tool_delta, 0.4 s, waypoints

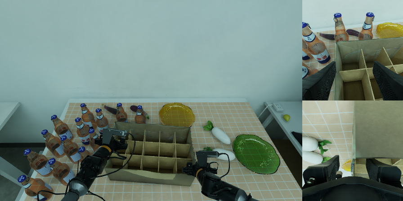R 216 754 322, 5 77 63, -100 2 5, 50. L -159 676 427, 15 52 84, 98 1 -18, 65. Camera 905, 1 71 71, 100 -1 0

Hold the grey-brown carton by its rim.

R502499503499501500473 L548546619491513505499
